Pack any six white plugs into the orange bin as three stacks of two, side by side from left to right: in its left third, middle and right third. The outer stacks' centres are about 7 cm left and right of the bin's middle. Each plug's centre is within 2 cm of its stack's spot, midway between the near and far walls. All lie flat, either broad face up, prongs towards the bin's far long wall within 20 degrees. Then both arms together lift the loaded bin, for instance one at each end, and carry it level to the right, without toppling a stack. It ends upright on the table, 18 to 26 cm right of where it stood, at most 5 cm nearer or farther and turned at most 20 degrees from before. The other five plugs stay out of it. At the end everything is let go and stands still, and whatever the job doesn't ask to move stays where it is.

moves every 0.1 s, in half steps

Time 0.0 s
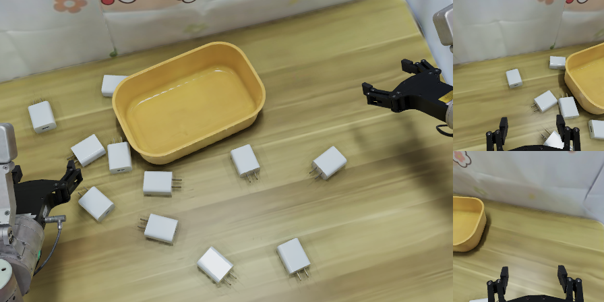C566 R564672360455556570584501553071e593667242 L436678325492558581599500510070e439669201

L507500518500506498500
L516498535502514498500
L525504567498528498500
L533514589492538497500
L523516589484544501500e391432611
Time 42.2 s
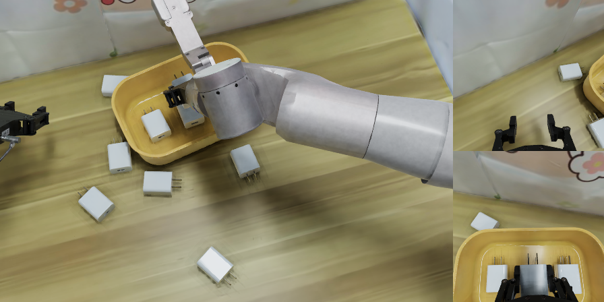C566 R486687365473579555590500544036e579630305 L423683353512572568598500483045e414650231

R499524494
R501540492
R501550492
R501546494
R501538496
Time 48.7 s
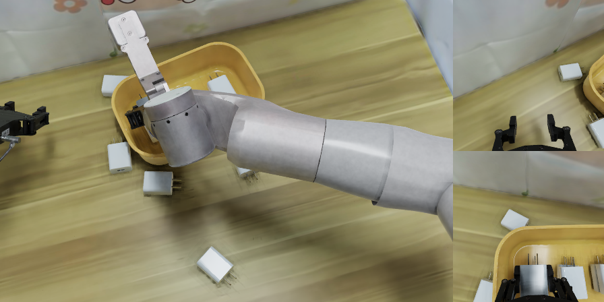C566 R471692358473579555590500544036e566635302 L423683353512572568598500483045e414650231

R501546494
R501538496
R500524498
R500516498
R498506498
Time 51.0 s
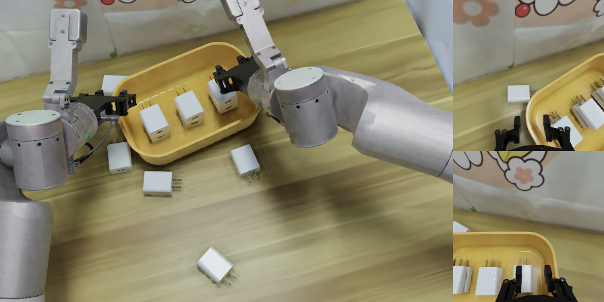C566 R507683372466566567589500545032e601633297 L456687361513572569599490493033e438662242

R566524520506502503500 Le478492498
R542520514 Le474488497
R517514505 L490500500
R509506504 L496500499
hold
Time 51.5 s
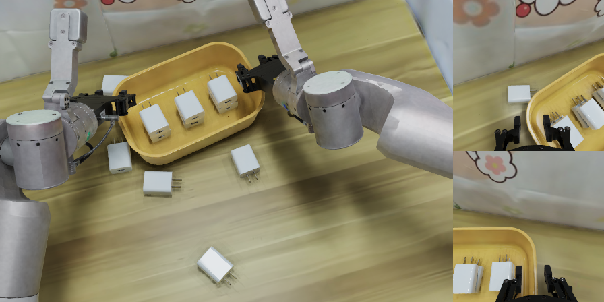C566 R514686374466565568590500545032e607633294 L456687361512572568599490493033e436661242

hold
hold
hold
hold
hold
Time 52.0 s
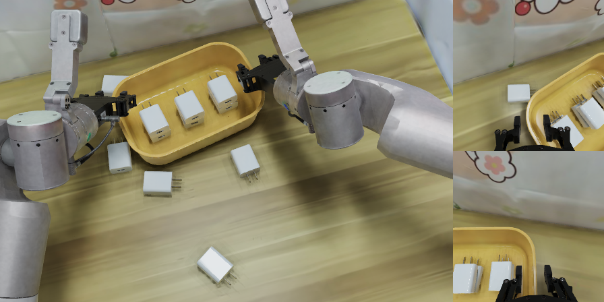C566 R514686374466565568590500545032e607634294 L456687361512572568599490493033e435661242

hold
Re495526485
Re487552469
R497506493e480562462
R497508493e475564459
R503506496e470566454
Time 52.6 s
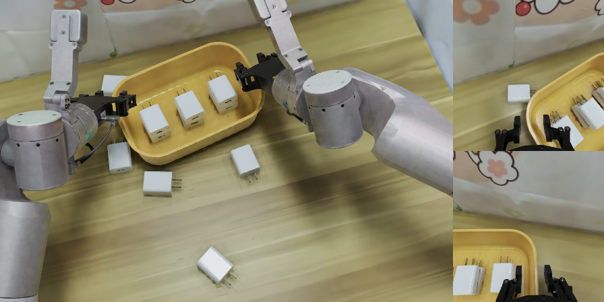C566 R513685375465564569589500545032e604643288 L456687361512572568599490493033e435661242

R507506497e465570447
R512508500e459570444
R514508500e452568441
R516510499e448564440
R518512499498506498500e442560439
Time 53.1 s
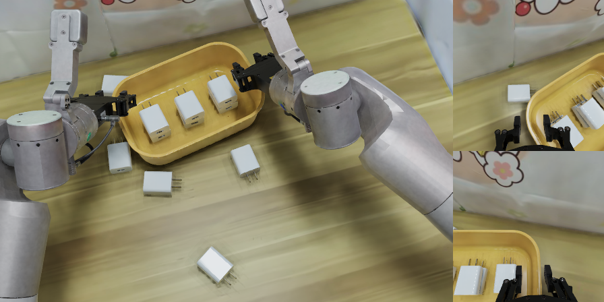C566 R512684374465563569589500546032e595655279 L456687361512572568599490493033e435661242

R518512501498506498500e436556440
R516512499496504499500e429550441
R518512499494504499500e425544442
R521514498496506497500e421538443
R518514499496504497500e413534442
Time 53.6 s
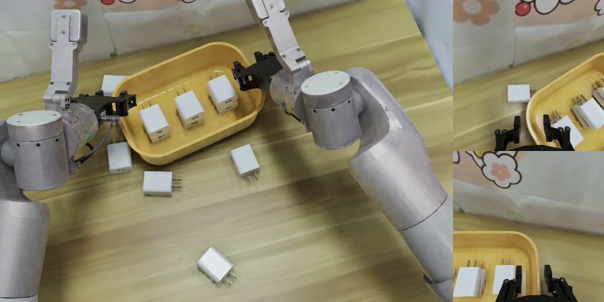C566 R512684375465563569589500545032e584663271 L456687361512572568599490493033e435661242

R515514497e403532440
R513512496e444520464
R511514494494504499500e436518462
R513512496496504497500e477508484
R513514494e467508480
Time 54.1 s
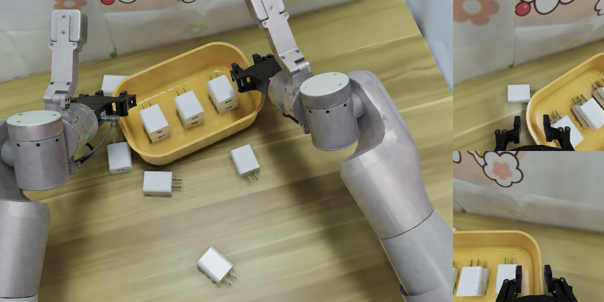C566 R512684374465563569589501545032e576665266 L456687361512572568599490493033e435661242

R520510502499502494500e495502493
R515512497494502499500e469506482
R520508504499502496500e493502495
R513510498e478506486
R516506503501500492500e506500501
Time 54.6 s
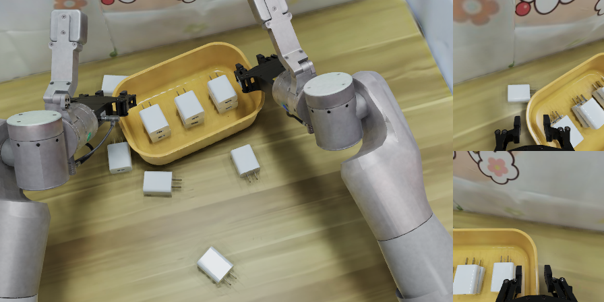C566 R513686374465564568589502545032e575666264 L456687361512572568599490493033e435661242

R508504501e483502493
R513498506503502494500e509498506
Re487502494
R509500506e511498506
Re487502496
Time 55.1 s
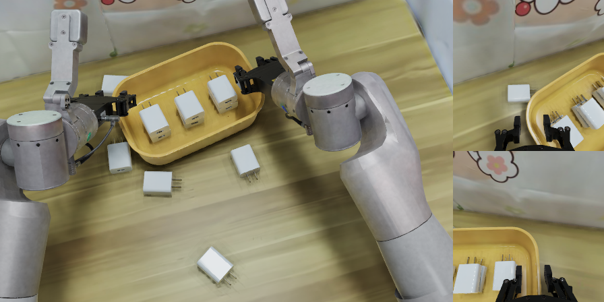C566 R514686374466564569590500544032e575666264 L456687361512572568599490493033e435661242

R509500506e511498506
R496502497e489502494
R508500503e511498506
R495502495e487502494
R506498503e511498506
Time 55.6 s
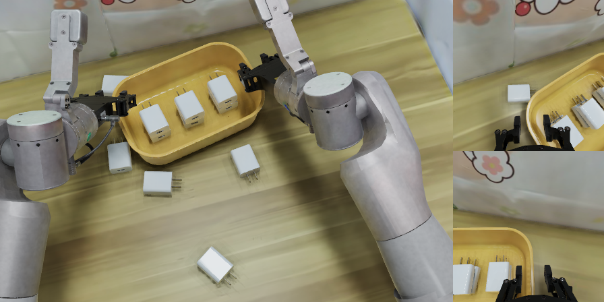C566 R514686374466564569590500544032e574666264 L456687361512572568599490493033e435661242

R494500497e489502496
R505500505e511498506
R495502495e487502494
R506500503e511498506
R494502497e489502494
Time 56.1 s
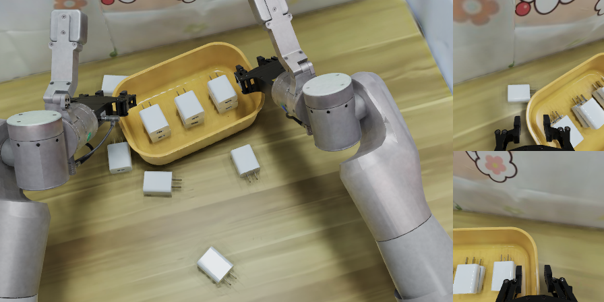C566 R514686374466564569590500544032e574666264 L456687361512572568599490493033e435661242

R506500503e511498506
R497502495e489502494
R506498503e513498506
R494500497e489502496
R506500503e511498506
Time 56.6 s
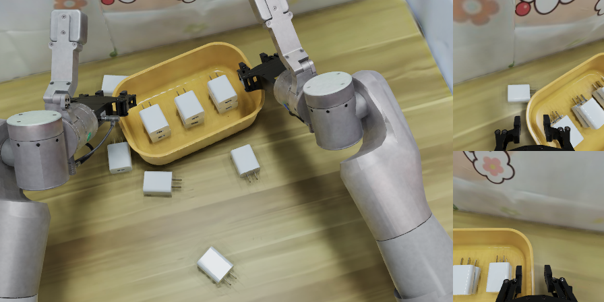C566 R514685374466564569590500544032e574666264 L456687361512572568599490493033e435661242

R497502495e489502494
R506500503e511498506
R494502497e489502496
R506500503e511498506
R496502497e489502494
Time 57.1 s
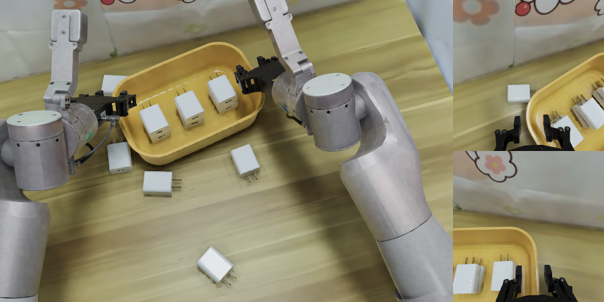C566 R514686374466564569590500544032e575666264 L456687361512572568599490493033e435661242

R506500503e511498506
R494502497e489502494
R506498503e511498506
R495500495e487502494
R506498503e511498506
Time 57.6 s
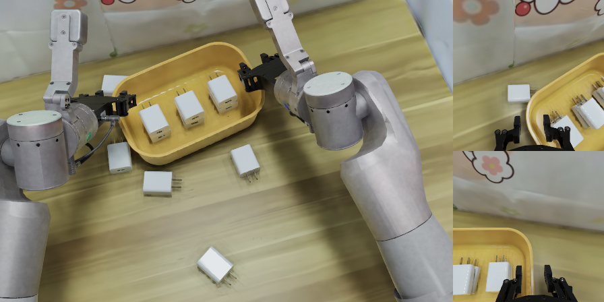C566 R514686374466564569590500544032e574666264 L456687361512572568599490493033e435661242

R494502497e489502494
R506500503e511498506
R495502495e489502494
R506500503e511498506
R496502497e489502494
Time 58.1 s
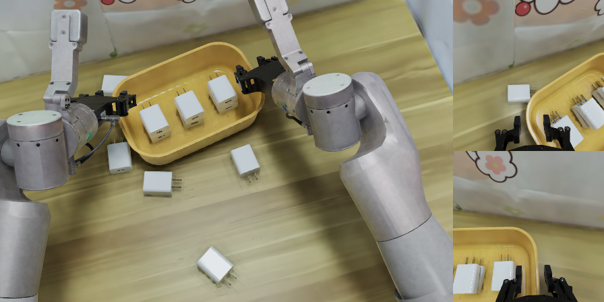C566 R514686374466564569590500544032e574666264 L456687361512572568599490493033e435661242

R506500503
R494502497
hold
hold
hold
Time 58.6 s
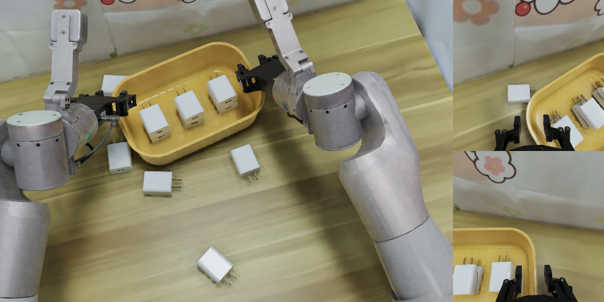C566 R514686374466564569590500544032e573666264 L456687361512572568599490493033e435661242

R501514504 L497510508500496498500
R498528510 L494520513
R496540513 L498536514
R494544513e518494513 L500542514
R494530511500498500488e520494516 L499536508498498502488e483488505
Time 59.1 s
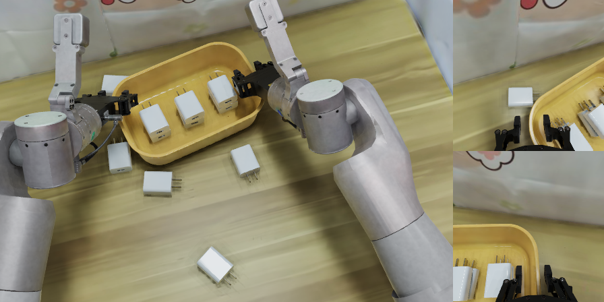C566 R513694376466565568590501544030e574666265 L456693364512571569599488495031e435660243

R502518511501498496488 L499522504498498502488e481488505
R501504508502498498472 L497510504500500502471
R499500504502500500478 L498506502500500500477
R502498502502500500489 L498504500500500500488
R500498502500500500493e507498505 L500504498500500500493
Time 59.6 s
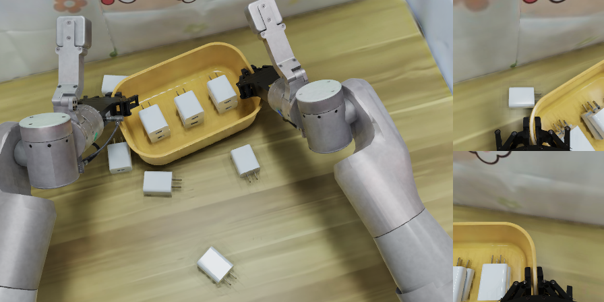C566 R513695377466565568590501544008e576665266 L455695365511571569599489495008e433659243

R500498502500500500493 L500504498500500500493
R500498502502500498493 L500504498498500500493
L500504498
hold
hold
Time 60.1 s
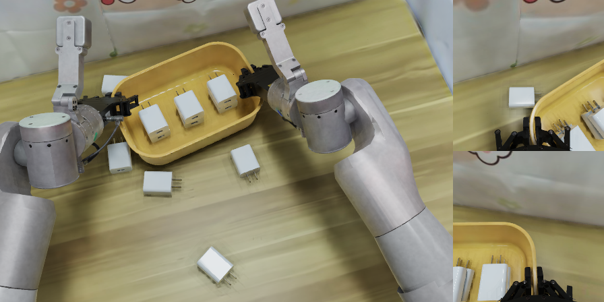C566 R513695378466564569590500545008e576665266 L455695365511571569599489495008e433659243

hold
hold
R500494500 L500498500
R500490500 L500492500
R502476500 L500478500
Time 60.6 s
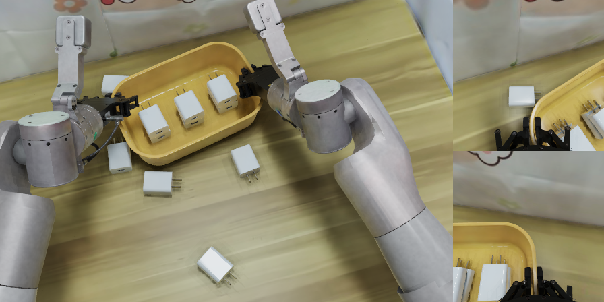C566 R513695377466565568590500545008e577665267 L455695364511573568599489495008e433659244

R502464502 L502464502
R517450509e521490520 L516448511e493486515
R530446513e530488524 L530440515e498484522
R555458520 L553450522506502501493
R573472523 L571464525
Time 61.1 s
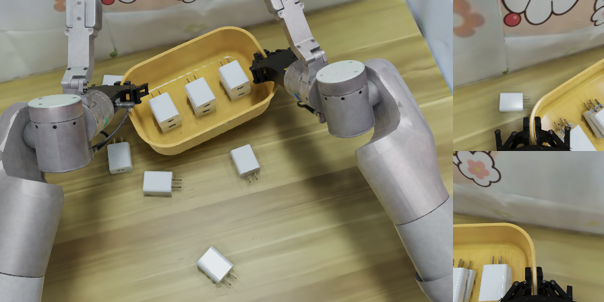C566 R520685379465564568589500545007e583663269 L462687366511573568599489496008e436657248

R587488526 L587478526
R589496526 L588484528
R591500524 L588488528e534484539
R591500524 L589488526e528478539
R589500524e568472506 L585486525
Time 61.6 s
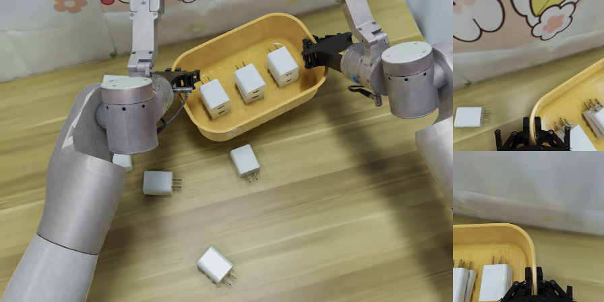C566 R540684385465564568589501545007e597659271 L483686371511572568599489496008e446656256

R589502524e566468506 L587488526
R585506523 L583492525
R578510520 L575496524e529474534
R564520516 L562506519e515474529
R553530511 L550512517
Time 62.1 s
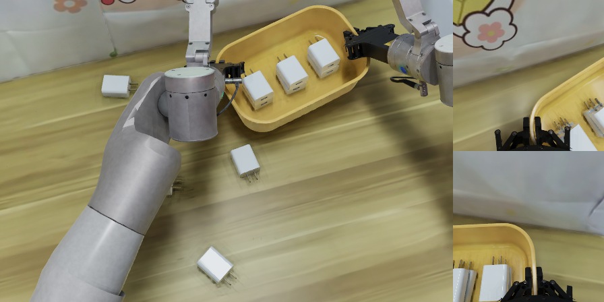C566 R557686390465564569589500545007e608653271 L500689376511572568599489496008e455652263

R535538506 L533522510
R522540504 L521526508
R512536500 L509522504e493490507
R508530499 L506516503e488490508
R504520501 L501504506
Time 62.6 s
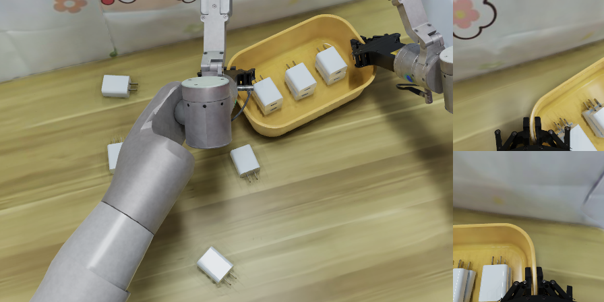C566 R561694391466564569590500545008e610653270 L504695377511572569599489495008e456650265

R502516498 L500506502
R500510498 L500504500
R500508498 L498504500
R500508498 L498504500
R498506498 L498504498
R498506498 L498504498
R498506498 L498504498
R498506498 L498504498
R498504498 L498504498
R500504498498500500525 L498504498500500502525
R500504498498500500525 L498504498500500502525
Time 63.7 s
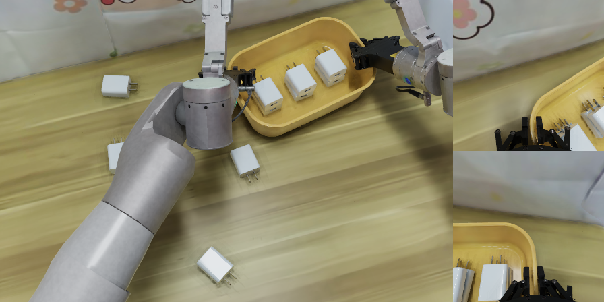C566 R561695391466564569590500544019e609653270 L504696377511572569599489495019e455650265

R500498498500500500520 L498500498500500500520
R500494498500500500505 L498490500502500500506
R504480489 L500476490e482494501
R511466482 L502464480e476496498
R517454475 L498450477
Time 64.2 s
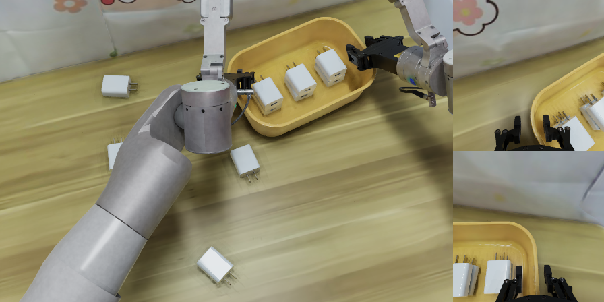C566 R562691388466565568590500544032e611653268 L503692374510572569599490495032e452650264

R519450471 L501444472
R517452473500500500538 L503450472500500498538
R515456474500500500538 L503454474500500498538
R511470482500500500527 L501468482502500498527e482496499
R508480489502498500509 L502478490502500498509e481492503
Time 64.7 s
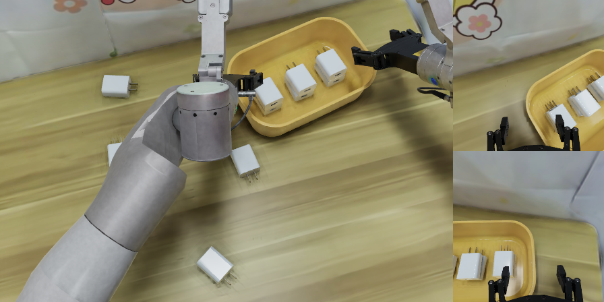C566 R565682382466565568590500544069e615652264 L503683367511572568599489496069e449651262

R505492495 L498488498
R502494498 L502490500
R500496500 L502494500
R500494500 L502494502
R502496500 L502494502
R502496500 L502494502
